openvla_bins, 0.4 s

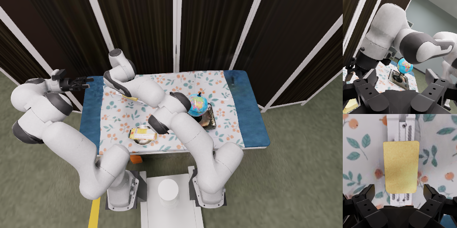R -308 -187 1373, -1 44 90, -36 83 -42, 85. L -461 -179 1141, 99 -10 4, 9 54 -84, 85. Camera 1235, -1 -46 -89

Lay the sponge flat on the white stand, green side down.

128 119 110 127 128 129 255 128 128 128 128 128 128 254
